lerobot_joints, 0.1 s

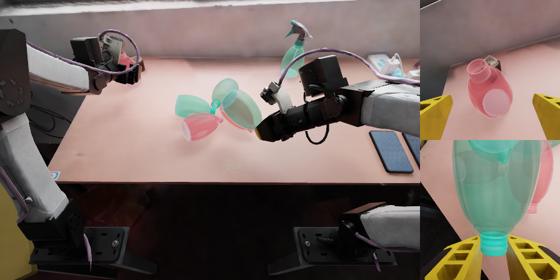R joints 19 73 42 -26 -30 -11, 259 -137 112, 29 62 -73, 67 -67 -31, 24. L joints 1 114 65 26 5 15, 552 312 115, 92 -6 -39, -15 -97 -21, 93. Camera -87 -6 545, 59 1 -81, 0 -100 -1
{"right_j1.pos": 18.5, "right_j2.pos": 73.2, "right_j3.pos": 42.1, "right_j4.pos": -26.4, "right_j5.pos": -29.7, "right_j6.pos": -10.9, "right_grip.pos": 26, "left_j1.pos": 1.3, "left_j2.pos": 114.4, "left_j3.pos": 64.6, "left_j4.pos": 26.5, "left_j5.pos": 4.6, "left_j6.pos": 15.3, "left_grip.pos": 99}

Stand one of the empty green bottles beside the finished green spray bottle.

{"right_j1.pos": 13.6, "right_j2.pos": 75.0, "right_j3.pos": 48.6, "right_j4.pos": -37.1, "right_j5.pos": -38.2, "right_j6.pos": -3.0, "right_grip.pos": 21, "left_j1.pos": -0.6, "left_j2.pos": 108.0, "left_j3.pos": 70.0, "left_j4.pos": 8.1, "left_j5.pos": 6.1, "left_j6.pos": 25.3, "left_grip.pos": 99}
